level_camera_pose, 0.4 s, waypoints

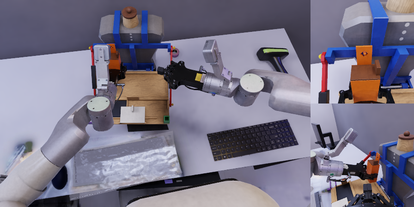R 17 561 346, -94 12 33, 34 7 94, 0. L -149 669 431, 0 44 90, 100 -1 1, 46. Camera 848, 0 92 39, 100 0 0
R504640336406512533534507594000 L463667358500544590600499501046

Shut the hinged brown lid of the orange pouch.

L463668358500544590600499501000
